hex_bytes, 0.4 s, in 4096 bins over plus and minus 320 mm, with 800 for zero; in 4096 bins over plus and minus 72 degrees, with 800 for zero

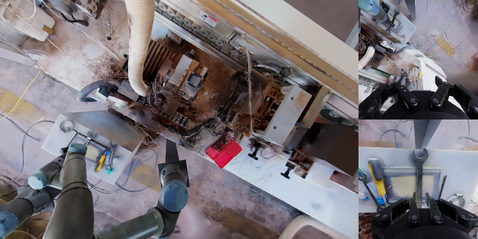R -542 1035 -266, 8 98 20, -87 -3 49, 30. L -835 495 -141, -9 89 46, -99 -3 -14, 88. Camera 1280, 7 99 -8, 100 -7 0

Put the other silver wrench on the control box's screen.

7F77D57FE80280D7EFA81800800800800800800000
